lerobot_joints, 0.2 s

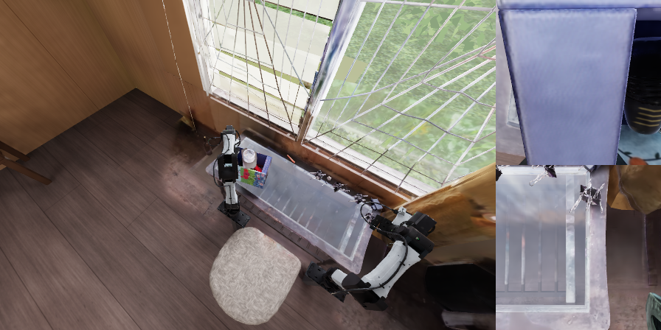R joints -12 77 97 -83 -6 -12, 278 -352 302, 47 1 -88, 2 -100 0, 98. L joints 39 103 85 -68 -2 24, 271 533 117, 4 7 -100, 25 -97 -6, 31. Camera -238 33 1156, 43 30 -85, 58 -81 0
{"right_j1.pos": -12.4, "right_j2.pos": 77.3, "right_j3.pos": 97.4, "right_j4.pos": -83.0, "right_j5.pos": -6.2, "right_j6.pos": -12.3, "right_grip.pos": 100, "left_j1.pos": 38.6, "left_j2.pos": 103.3, "left_j3.pos": 85.5, "left_j4.pos": -67.8, "left_j5.pos": -1.6, "left_j6.pos": 24.2, "left_grip.pos": 31}

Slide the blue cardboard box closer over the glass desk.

{"right_j1.pos": -12.4, "right_j2.pos": 77.3, "right_j3.pos": 97.4, "right_j4.pos": -83.0, "right_j5.pos": -6.2, "right_j6.pos": -12.3, "right_grip.pos": 100, "left_j1.pos": 35.1, "left_j2.pos": 100.9, "left_j3.pos": 82.9, "left_j4.pos": -71.2, "left_j5.pos": 0.4, "left_j6.pos": 24.1, "left_grip.pos": 0}
